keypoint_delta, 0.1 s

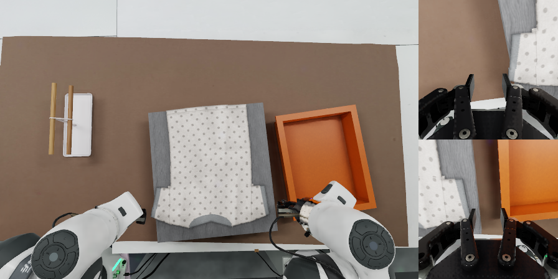R 259 706 -135, 0 100 0, 100 0 4, 44. L -229 704 -149, 0 100 -1, 99 0 -16, 44. Camera 884, 1 100 9, 100 -1 0

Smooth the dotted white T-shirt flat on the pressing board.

R485503502500499498500499501 L515503503495500501504500500
